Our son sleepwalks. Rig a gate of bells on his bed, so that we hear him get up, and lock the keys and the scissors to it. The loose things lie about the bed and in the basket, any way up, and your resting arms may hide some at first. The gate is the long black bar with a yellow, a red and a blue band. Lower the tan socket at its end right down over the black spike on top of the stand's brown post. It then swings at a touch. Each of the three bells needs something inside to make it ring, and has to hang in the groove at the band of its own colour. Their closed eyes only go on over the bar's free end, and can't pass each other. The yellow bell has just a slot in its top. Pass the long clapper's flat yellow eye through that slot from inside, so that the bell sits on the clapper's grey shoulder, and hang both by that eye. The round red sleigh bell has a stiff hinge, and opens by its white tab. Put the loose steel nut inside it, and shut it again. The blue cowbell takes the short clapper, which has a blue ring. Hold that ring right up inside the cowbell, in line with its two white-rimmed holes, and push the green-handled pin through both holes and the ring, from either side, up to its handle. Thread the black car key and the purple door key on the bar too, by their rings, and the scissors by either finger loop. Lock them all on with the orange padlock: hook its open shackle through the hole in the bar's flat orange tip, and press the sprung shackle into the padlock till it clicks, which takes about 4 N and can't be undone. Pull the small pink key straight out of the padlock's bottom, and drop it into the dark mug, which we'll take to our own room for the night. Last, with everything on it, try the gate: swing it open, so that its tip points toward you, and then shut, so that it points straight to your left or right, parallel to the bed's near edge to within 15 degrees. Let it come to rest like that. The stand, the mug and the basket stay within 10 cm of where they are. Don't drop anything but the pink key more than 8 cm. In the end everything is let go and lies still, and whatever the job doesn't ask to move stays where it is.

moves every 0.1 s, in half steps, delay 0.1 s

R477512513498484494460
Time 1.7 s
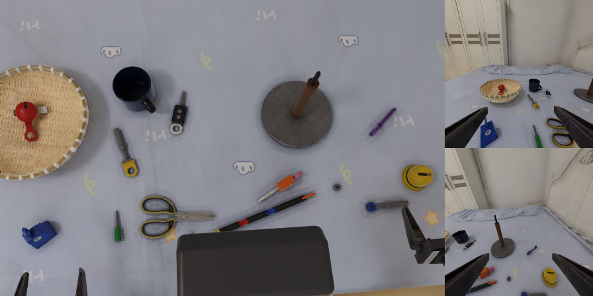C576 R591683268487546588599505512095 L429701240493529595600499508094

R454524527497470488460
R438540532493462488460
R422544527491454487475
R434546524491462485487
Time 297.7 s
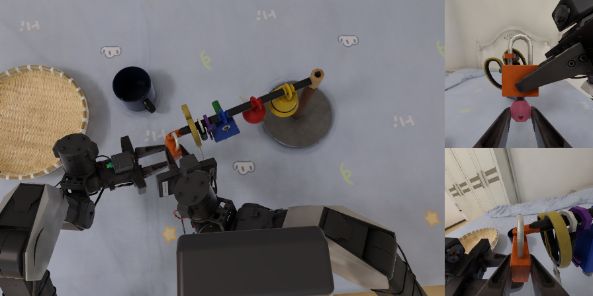C576 R478709299460545580591522534020 L478717298591522535536502407026

hold
hold
L500500500500500500515
L500500500500500500515
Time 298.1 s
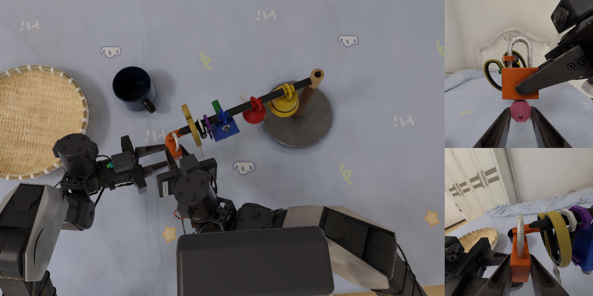C576 R478709299460545580591521534020 L479717298591522535536503407027

L500500500500500500513
hold
hold
hold
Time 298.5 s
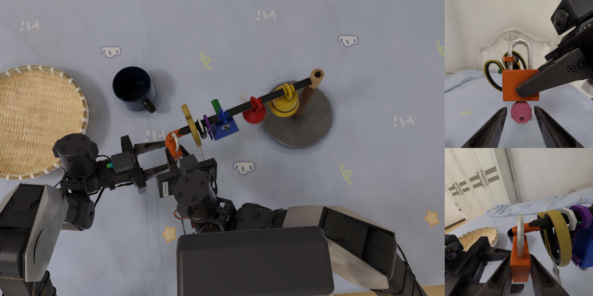C576 R478709299460546579592521534020 L479716298591522535536503407039

hold
hold
hold
hold
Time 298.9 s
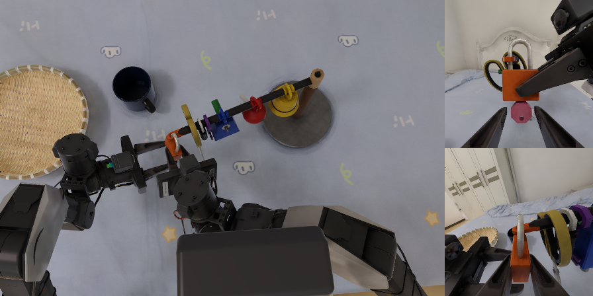C576 R478709299460545579592521534020 L479716298591522535536503407039

hold
hold
hold
hold
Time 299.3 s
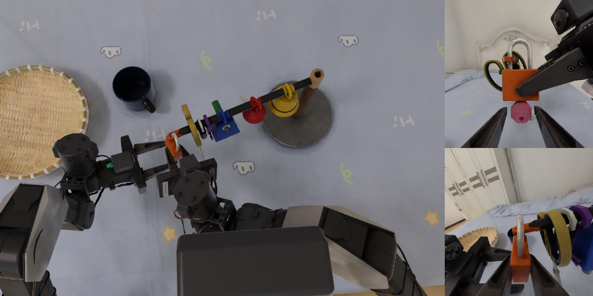C576 R478709299460545579592521534020 L479716298591522535536503407039

hold
hold
hold
hold
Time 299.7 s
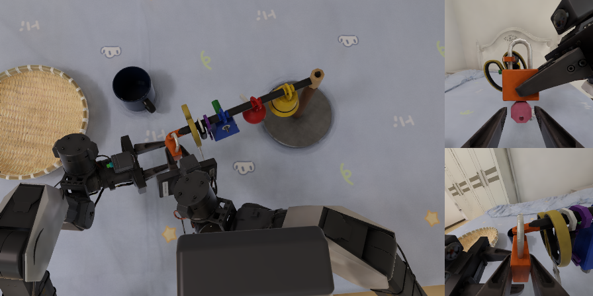C576 R478709299460545579592521534020 L479716298591522535536503407039

hold
hold
hold
hold
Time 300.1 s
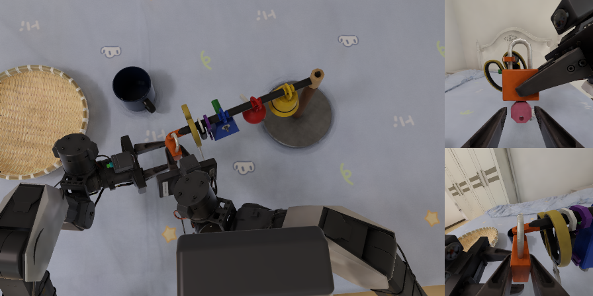C576 R478709299460545579592521534020 L479716298591522535536503407039

hold
hold
hold
hold
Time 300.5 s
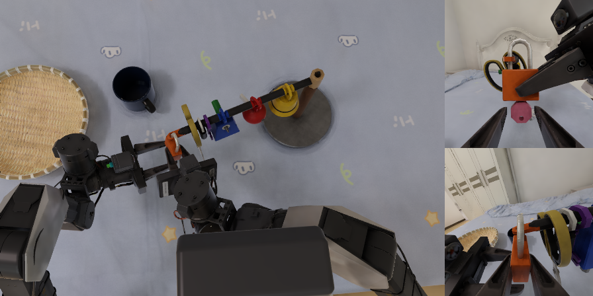C576 R478709299460545579592521534020 L479716298591522535536503407039

hold
hold
hold
hold
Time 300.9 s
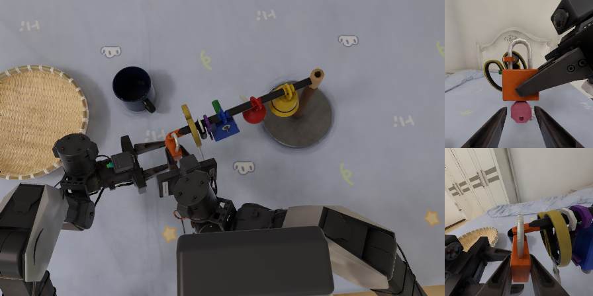C576 R478709299460545579592521534020 L479716298591522535536503407039

hold
hold
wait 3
L500500500500500500461
L500500500500500500461
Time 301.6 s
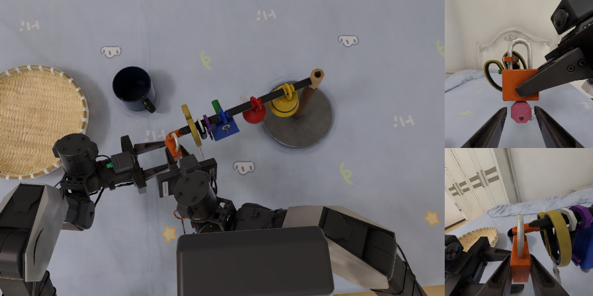C576 R478709299460545579592521534020 L479716298591522535536503407027

L500500500500500500474
L500500500500500500475
L500500500500500500475
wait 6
L498504500
L498508500
L496512500
L496514500
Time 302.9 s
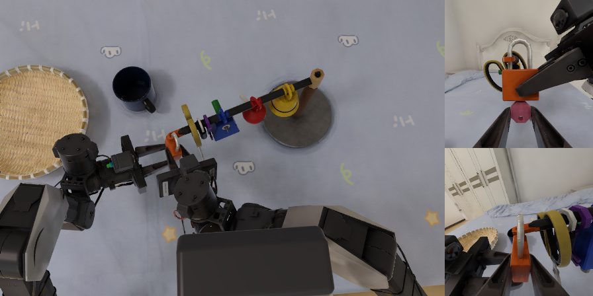C576 R479709299460545580592521534020 L479716298591521535535504407026

L496516500
L496518498
L494520500
L494522500
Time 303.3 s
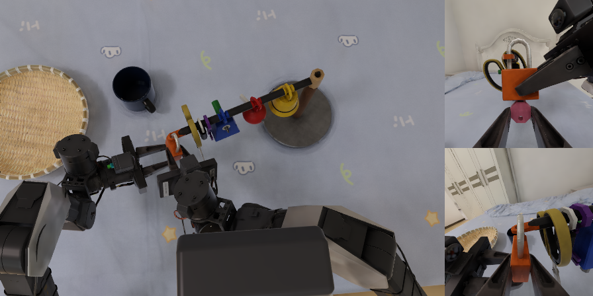C576 R479710299460546579592521534020 L479717298591520535535505406026

L494516500
L496512500
L496508500
L496506500
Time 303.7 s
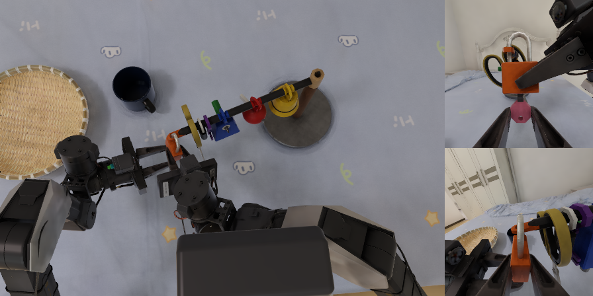C576 R479709299460546579592521534020 L478720298591521535535504406026

L496506500
L496504500
L498504500
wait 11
L498508500
L496514500
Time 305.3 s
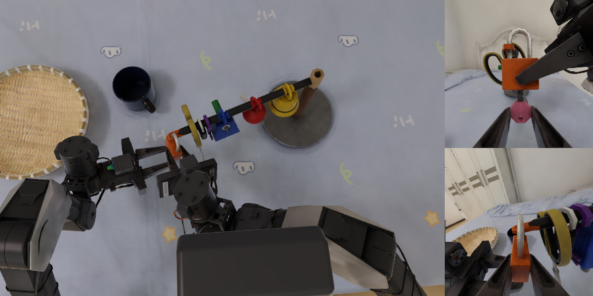C576 R479709299460546579592521534020 L478720298591521535535504407026

L494520498
L496514498
L498512498
L500510498
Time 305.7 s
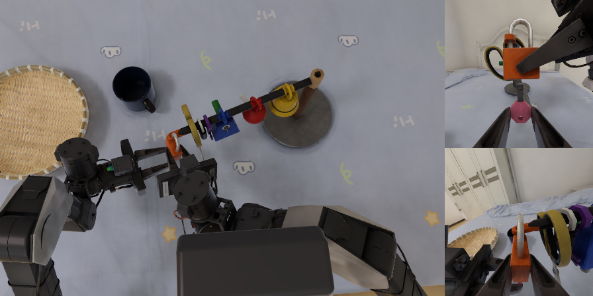C576 R479709299460545580592521534020 L477723298591522536536503407026

L498514498
L498514496
L500508496
L502502496
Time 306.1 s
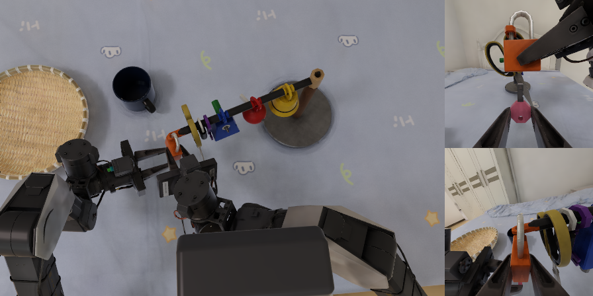C576 R479709299460545580592521534020 L477725298591522536536503407026

L502498498
L502498498
L502498498
hold
hold
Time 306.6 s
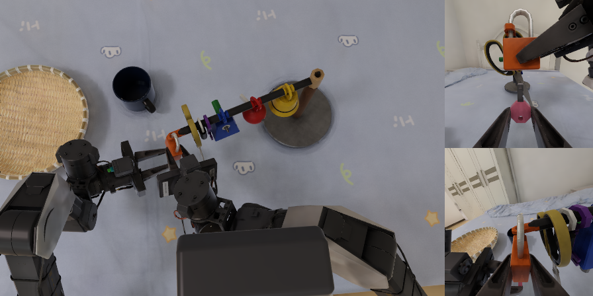C576 R479709299460545580592521534020 L477726298591522536536503407026

L475492488
L445486479
L443486485
R500502500502500498490 L449486519498490504490
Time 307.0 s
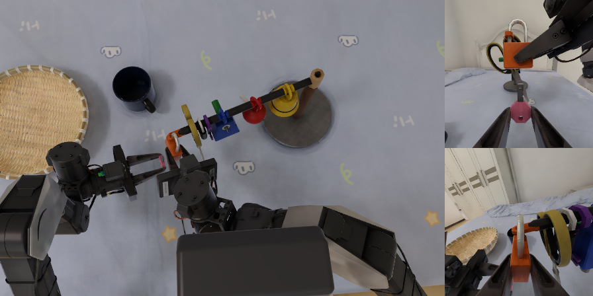C576 R479709299460545580592521534020 L469725295591522535536503407026

R502502502502500494490 L453490545498484506490
L465490544502488504490
R502504500502500494490 L475492551500486504490
R504504502505500490490 L480496563496484506490
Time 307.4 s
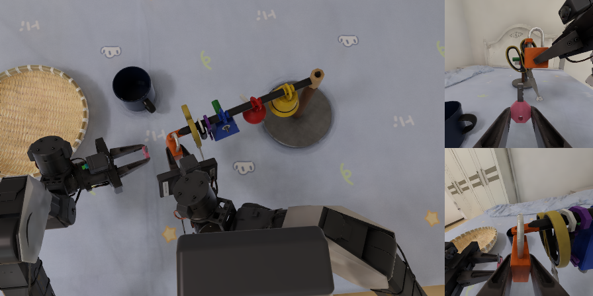C576 R479709299461546580592518534020 L463724302587525542543501410026

R504506502505500488490 L480496571498482506490
R504508502505500488490 L478498573498482506490
R504508502505500486490 L477502575498482506490
R504510502505502486490 L478502573498484504490
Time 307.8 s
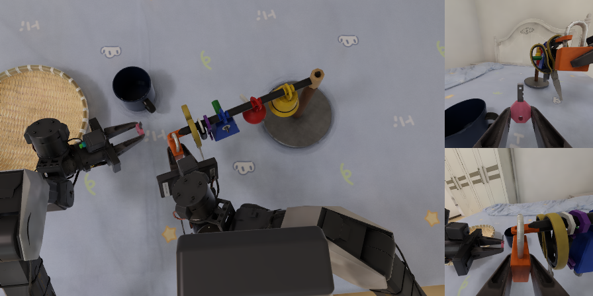C576 R480710299464546582593510535020 L459723316580530552554502416026

R504508502505502486490 L480504573498484504490
R504510502505500486490 L478506573496482504490
R504508502503500488490 L480506567498484502490
R502506500500500494490 L487504543500490502490
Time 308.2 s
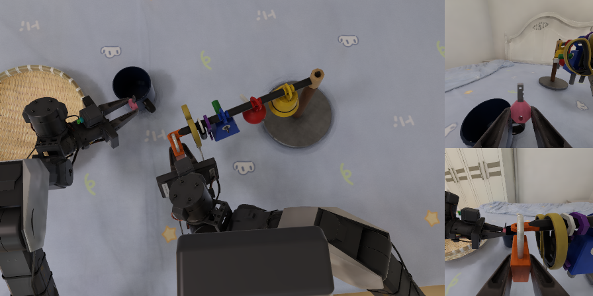C576 R481711300469546583594501535020 L455724330573532560563502422026

R500504502502500496490 L490508533498492502490
L490506533498492500490
L490504533500492500490
R502504500 L492508528498492502490
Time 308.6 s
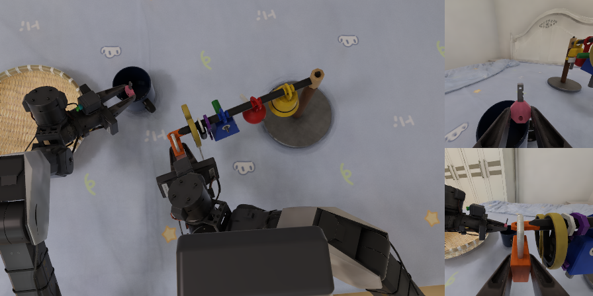C576 R481711300469546583594499535020 L453724336570533564567503425026

R502502500500502498490 L493506522498494502490
L495504518
L495502518500496500490
R500502500500500498490 L495504518
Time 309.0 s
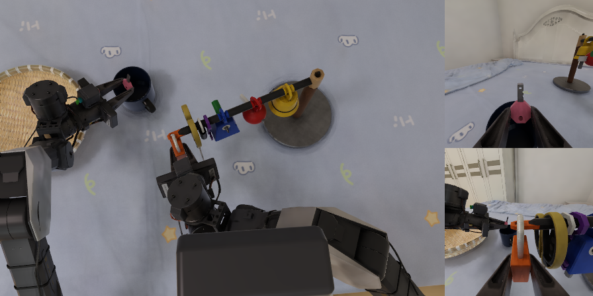C576 R481711300470546584594498534020 L452725339568533565568503427026

L495504516498496500490
L495504514
L498502508
L498502504
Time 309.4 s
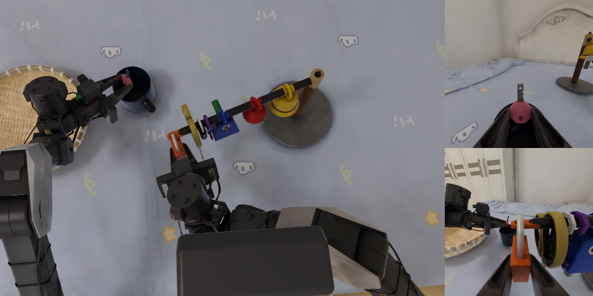C576 R481711300470546584594498534020 L451725342567534566570503428026

hold
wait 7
R500500500500500500516 L500522500500498500490
R500500500500500498516 L500540500
R500500500500500500514 L500540498
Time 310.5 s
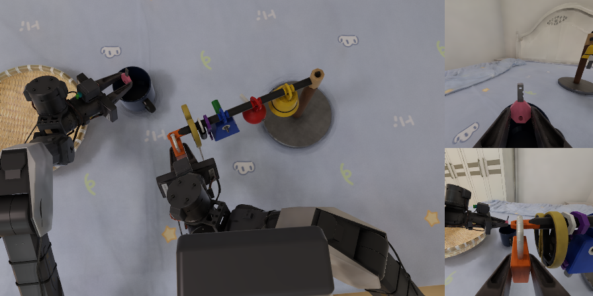C576 R481711300471546584594497534033 L451727343566533568571504429026

L502528496
L502510498
R505494488
R507488478
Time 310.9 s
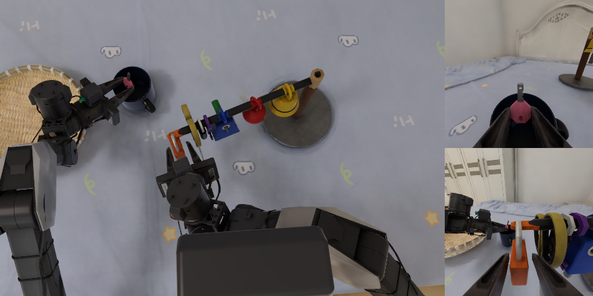C576 R481712299471547584594497534035 L451731342566534567571502429026

R508482474
R507482486 L502496500
R506484492
R507486490
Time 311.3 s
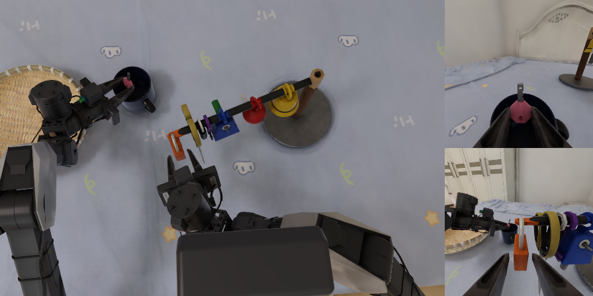C576 R482710296471547583594497535035 L451731342566534567571502429026

R507486488
R507486486
R509486489
R507486490
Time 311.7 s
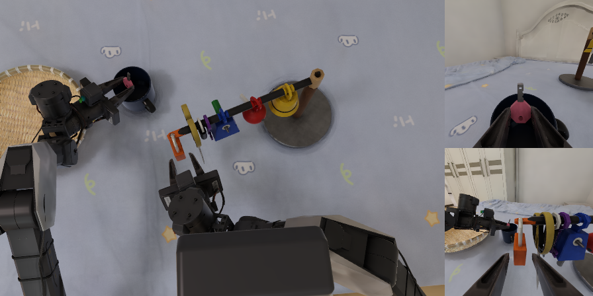C576 R483709293471547583594496535035 L451731342566534567571502429026

R504488494
R502492500
R502494500
R502494502
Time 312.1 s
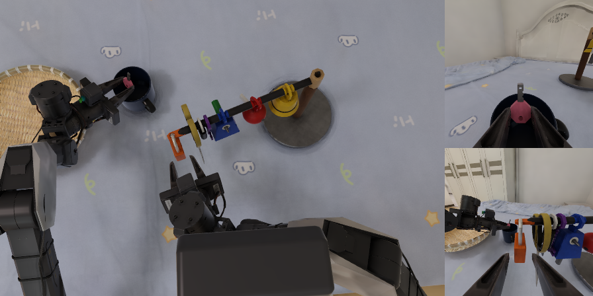C576 R483708292471547583594497535035 L451731342566534567571502429026

R502494502
R502494502
R502496502
hold
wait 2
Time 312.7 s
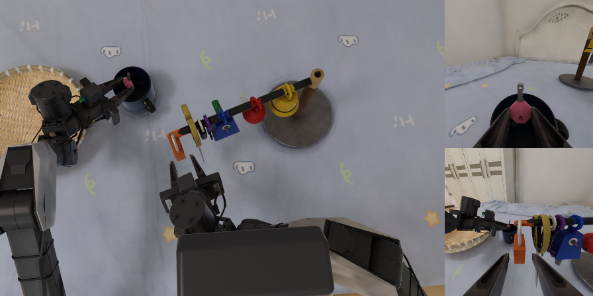C576 R483707292471546584594497535035 L451731342566534567571502429026

R520480501505486488500 L500500500500498502514
R540462500507474478500 L500500500500498502512
R548450505507470480500 L500468498502500500510
R547450511507472482500 L500438498
R534468508505484488500 L500438502
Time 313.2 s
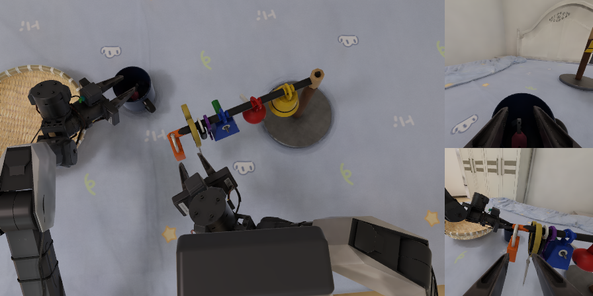C576 R489702292462548579585483551035 L451730342565535567571502430036

R526476508505482486500 L500460502
R520482505505472480500 L500486502
R525484512505470476500
R523480513507470478500
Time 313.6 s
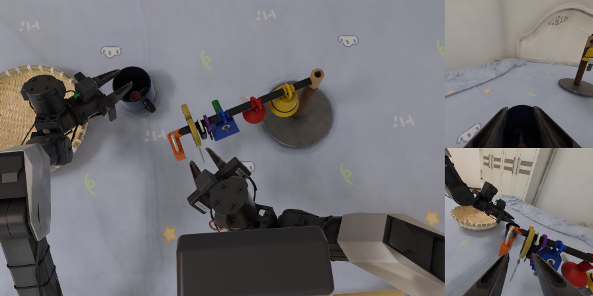C576 R493698292455550574572471563035 L451723342565534568571503430036

R521482515509470479500
R519484515509470477500
R519484515507470476500
R519482517507470478500
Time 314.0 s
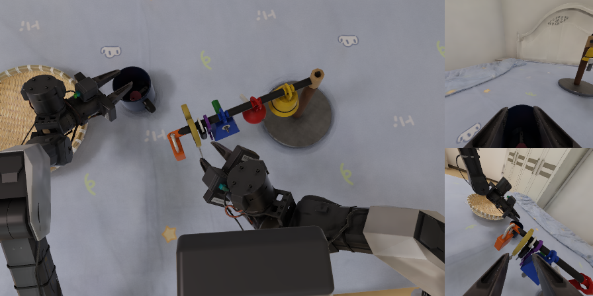C576 R497696294448555566549456575035 L451723342565534568571503430036

R521482517507470478500
R523482517507472476500
R527480520507472476500
R529478522507472476500
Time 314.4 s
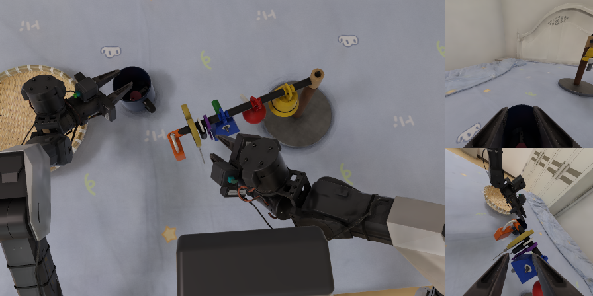C576 R501694297445561557522445581035 L451723342565534568571503430036

R534480528508474474500
R536480530508474474500
R538488538505474476500
R534494542503476480500
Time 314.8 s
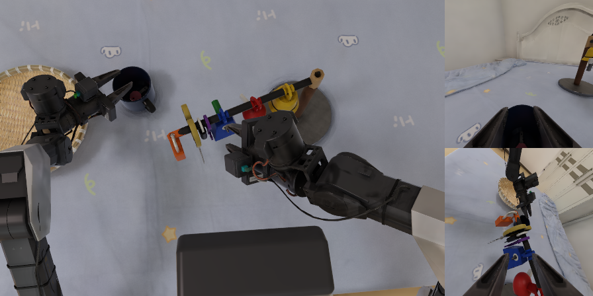C576 R508690302446569547491439579035 L451723342565534568571503430036

R524502538503482484500
R516512531501486490500
R511516525498488492500
R513516523498490494500
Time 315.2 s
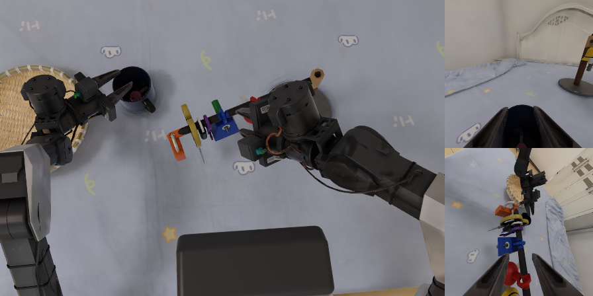C576 R512690308446573543478439576035 L451723342565534568571503430036

R507512518498490496500
R509512517498492496500
R507510514500492496500
R507512514500492496500
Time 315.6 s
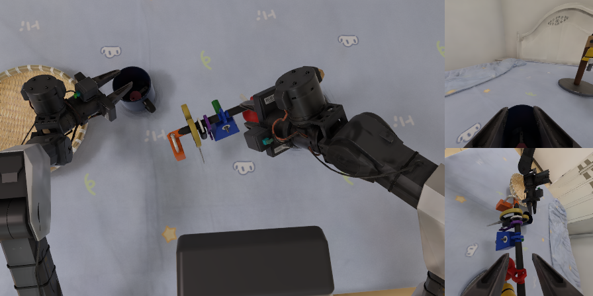C576 R514691311445574540472439574035 L451723342565534568571503430036

R505512514498492496500
R503510510498496496500
R500510506
R498508500
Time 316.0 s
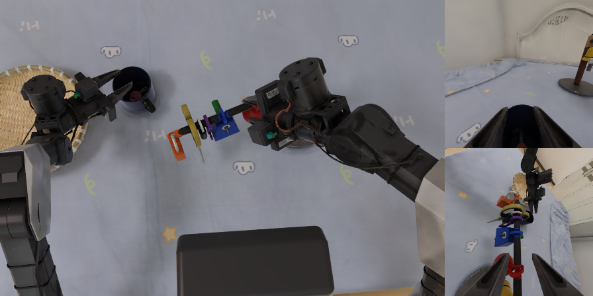C576 R515691313445574538469440573035 L451723342565534568571503430036

R498508500
R498508500
R498506500
R500506500
hold
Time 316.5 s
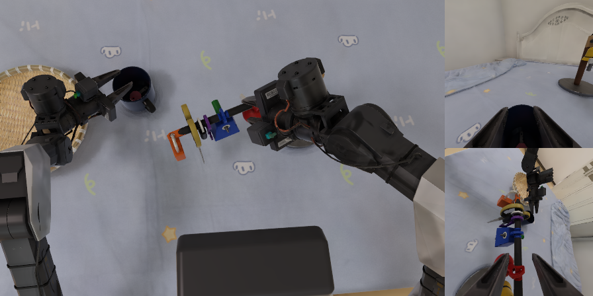C576 R515692313445575537468440573035 L451723342565534568571503430036

hold
hold
R491518509500500500490
R485536517500500500490
R481544517498500500493
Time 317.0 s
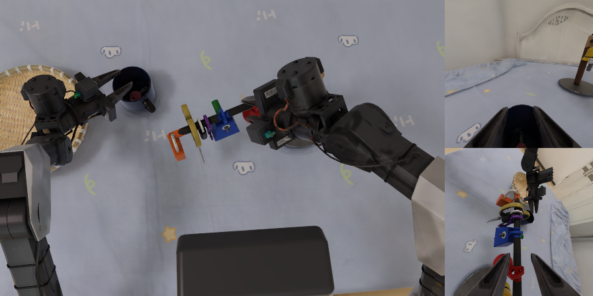C576 R514694314445574538469439573026 L451723342565534568571503430036

R479542513
R490524499500496496500
R501510486502492494500
R514500471506486492500
